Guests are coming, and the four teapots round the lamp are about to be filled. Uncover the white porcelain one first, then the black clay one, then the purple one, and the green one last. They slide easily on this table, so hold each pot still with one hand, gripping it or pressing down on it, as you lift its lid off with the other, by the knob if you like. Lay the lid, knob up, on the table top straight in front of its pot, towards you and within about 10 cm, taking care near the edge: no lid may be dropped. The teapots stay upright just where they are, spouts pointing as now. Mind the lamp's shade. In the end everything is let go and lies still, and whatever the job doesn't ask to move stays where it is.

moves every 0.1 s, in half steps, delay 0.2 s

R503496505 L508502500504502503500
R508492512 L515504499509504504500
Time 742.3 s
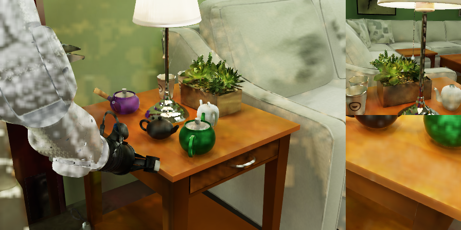C522 R479638498536554576592496460108e454540385 L427584584595505531531499405108e318547501

R519480526500498500500 L533508499518508510500
R529470539500496500500 L547514500527512516500
R538460551500494500500 L565512501537516518500
R543456558500494500500 L573514501541518521500
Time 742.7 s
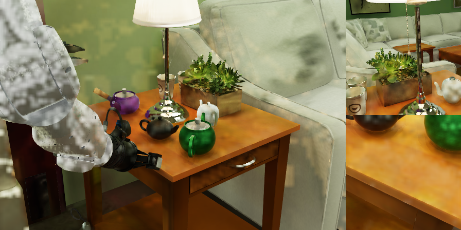C522 R481636501535555576592496461108e455540386 L431586584596508527526511404108e319549503

R547452561500494498495 L578516500543518521495
R545450560500494500495 L580516500543518521495
R541452559500494500484 L580518498543518521483
R540452561500494498486 L580518498543518521485
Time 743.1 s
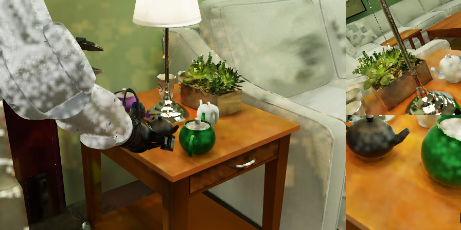C522 R489629511531556577594496465105e459541390 L445591584597517519510542410106e324554512

R534458562500496500480 L578520498542518523478
R534460562500496500486 L580518498543518521485
R532468562500494500480 L580518498543520521478
R532472562498494500486 L580522498542520523485
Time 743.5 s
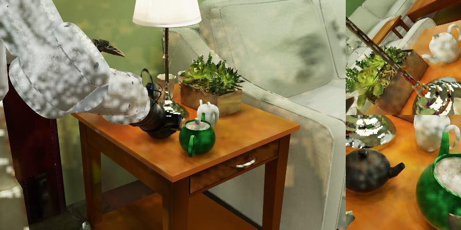C522 R496621523527557577595496469082e463543396 L461596584595529514489569428080e331558522

R535480560498494500479 L580524498542520523478
R534482562500494498486 L580524496542520523485
R539492557498494500480 L578526496542518523478
R539496557498494500486 L578526496542518523485
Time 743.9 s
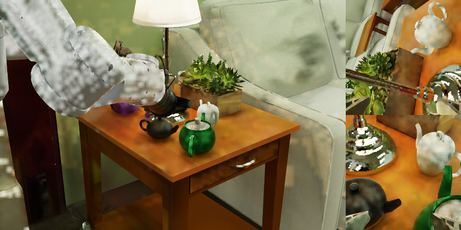C522 R502616535524558578596496474056e467545405 L476602584590541513468584456053e341561534

R547496557498496498486 L579530494542520523486
R546500556498494500492 L580530498542520523492
R550500555498494500500 L580532498542520523500
R554500554498494500500 L580530496542518523500
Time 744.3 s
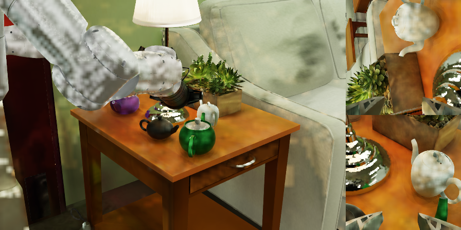C522 R510615546520559578598495479035e472547417 L491608584584552516449585489030e355562542

R552500556498494500500 L577530495542518523500
R552500556496494499500 L577530495540518523500
R543500550 L564526499535514519500
R538498543498498500500 L553522499527512516500
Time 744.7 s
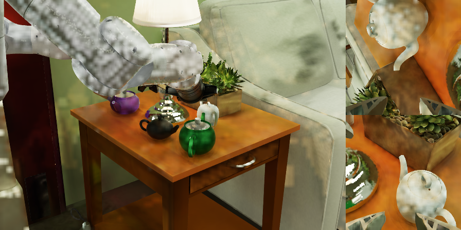C522 R519616557516561578599495484033e476546431 L506615584577560523436574521028e372560548

R525502528 L535516499518508512500
R517500516500498500500 L522510501513506507500
R507502506 L508504500505502503500
R504500503
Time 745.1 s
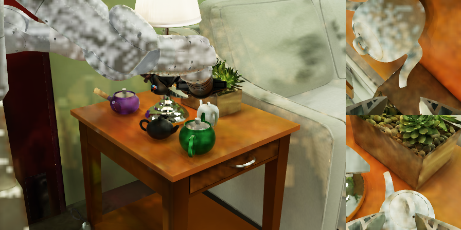C522 R526616565514561578599495486033e478543443 L516619584572563529431561539028e384558549

hold
hold
hold
hold
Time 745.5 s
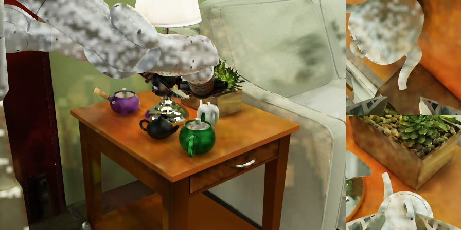C522 R526616565514562578599495486033e478543445 L516620584572563529431561539028e386557549

R505506505500502502500 L508506502504502501500
R510512510502504502500 L514514501506502499500
R514522521502506502500 L525528505508502500500
R514530530499506504500 L533538509508502502500
R510528533 L532534513
R506524528 L527526516
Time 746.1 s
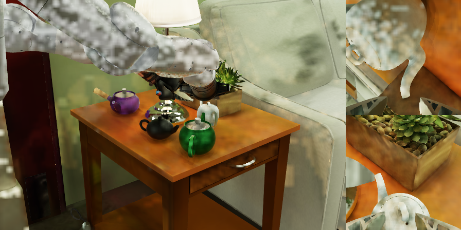C522 R529619568515561577599496483033e476542450 L520623584573561531432559543028e390556548

R505518515 L518518514
R504512509 L511512508
R503506505500500500468 L503506505500500500472
R502502502500500500468 L500502502500500500472
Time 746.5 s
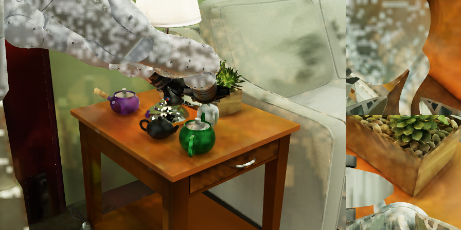C522 R530623573515562577598497483033e474540461 L525628587572561532432558544028e399553546

R500500498500500500482 L498502502500500500486
R496504497500500500495 L500502500500500500490
R496504497500500500495 L500502500500500500490
R496506497500500502495 L500502500500500500490
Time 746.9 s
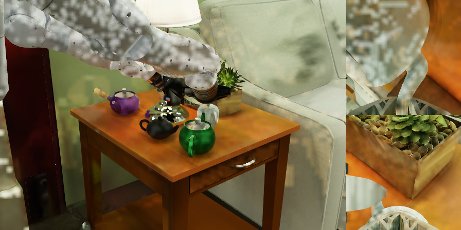C522 R530623574516561578598497483007e473540463 L525628587572561532431558544011e400553546

R496496497
R498486498
R498472500
R498462500
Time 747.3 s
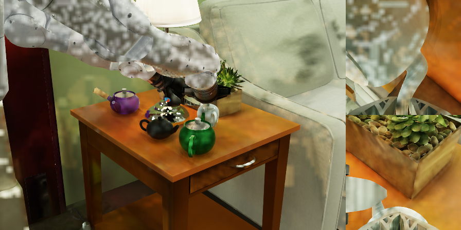C522 R530622573515562577598497483007e474540461 L525628587572561532432558544011e400553546

R500472502
R500490500
hold
hold
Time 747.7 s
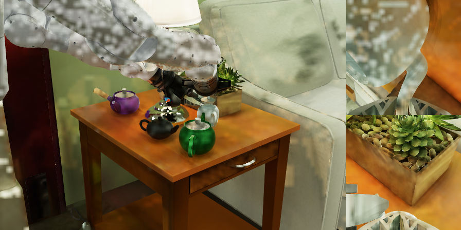C522 R530617574515561577598497483007e476540457 L525628587572561532432558544011e400553546

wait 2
L498498502500500500514
L496498499500500500512
L489492496500500500509
L482488490
R498500500 L462476486494498501500
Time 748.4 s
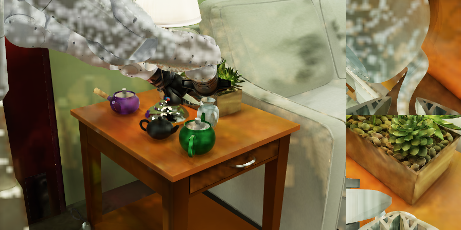C522 R530617573515561577598497483007e476540457 L525627587572561532432558544021e397554546

R496500499 L449464481486498499500
R491500494500502500495 L441462490475494495500
R488500491500506500495 L439466498465490493500
R480500488500512500495 L437472507458486493500
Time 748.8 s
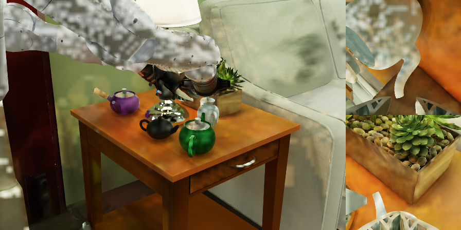C522 R529617573516562577598497482007e476541456 L517622585572563529431561538021e388557548

R472498488500520500495 L439476510452484494500
R466498487500530500495 L440486504450480494505
R462496486500536502495 L443492498452478496505
R460498488499544504495 L447506481455480499505
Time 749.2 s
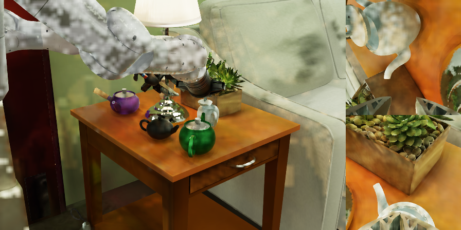C522 R527618570526562574595496469007e473546449 L505617585573567515431572509022e376559550

R461500490497550505495 L454510474459480500500
R458506495496550507495 L458516467459480502500
R462512496496550509495 L460516467461480502500
R468524497495550513495 L456518475458480504500
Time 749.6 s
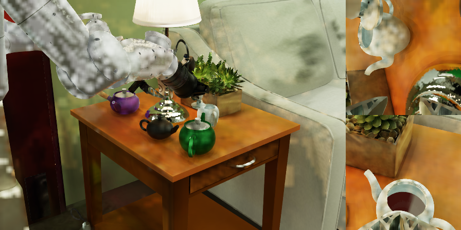C522 R521618565551565555576496435007e460556450 L494618579571570502433569472028e369562545

R474534499493548513495 L452520476453478502500
R484538501494538511495 L453518480453476500500
R487540503496528511495 L451520480454478503500
R496540499496516509495 L452522478454478503500
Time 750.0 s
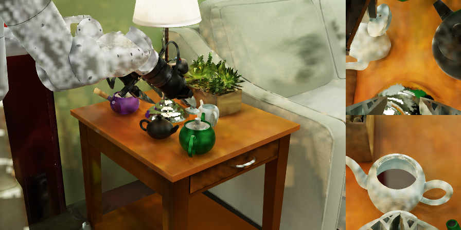C522 R516624563561572534551497414007e449557463 L486622574571569490439554441028e365564540

R498540502496506507495 L453522478454478503500
R502538500 L454524476456480503500
R500534502 L457520481459480502500
R500530502 L461518482463482501500
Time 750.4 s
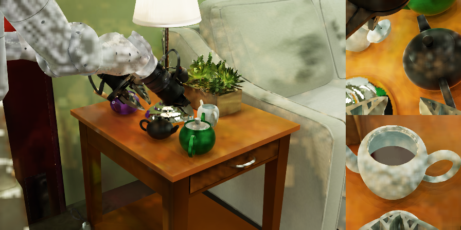C522 R516632563560575528544498410007e447554471 L478625570572566480448533421028e363565536

R500526502 L464518484469484502500
R500520502 L472514486475488503500
R500516502 L478510489479490502500
R499508504 L485506493488494500500
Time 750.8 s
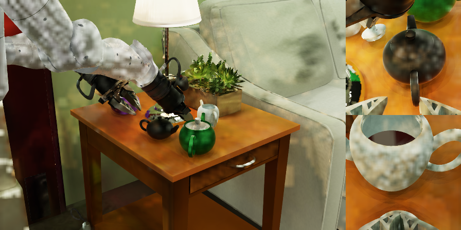C522 R516638563559576527544498410007e447552474 L471628566574561473458511410028e361566532

R499504504 L489506496492496500500
R498504502 L495502497
R498504500
R498504500
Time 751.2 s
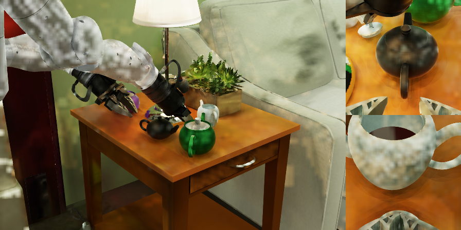C522 R516639564560575527544498410007e447551475 L469629565575559471461503408028e360566531

R496504499
R496504499
R496504499
R498504500
R498504500
R496504499
R496504499
R496504499
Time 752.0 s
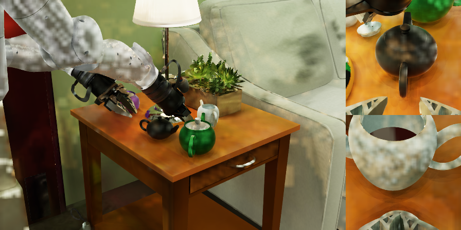C522 R517639564560575527544498410007e447551476 L468629565575559470462503408028e360566531

R496504499
R496504499
R496504499500500500527
R496502497500500500527
R495488497500500500519
R492472498
R481452494502496498500
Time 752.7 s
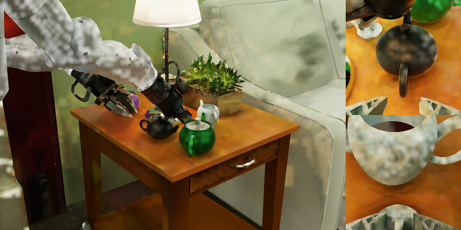C522 R515639563560576527544497410032e446553473 L468629565575559470462503408028e360566531

R470440488504492499500
R455442480507480497500
R442446476507470495500
R424450462509460494500
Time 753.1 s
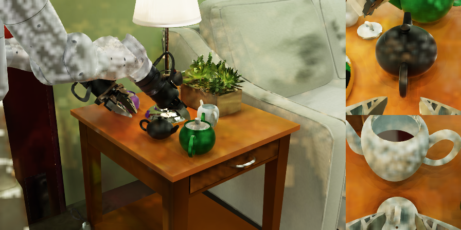C522 R509629560558575532550498414032e445559460 L468629565575559471462503408028e360566531

R413444457512454492500
R418464452510458492500
R427482458508462491500
R451496469503474495500
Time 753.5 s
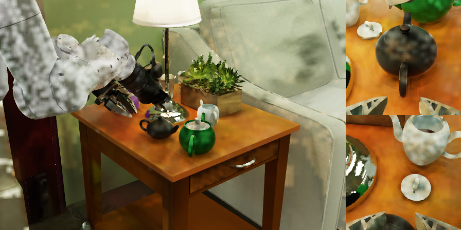C522 R495621553550571550571501429032e445565440 L468629565575559471462503408028e360566531

R471498482503486496500
R489494496502494498500
R495496497e511494494
R500496502
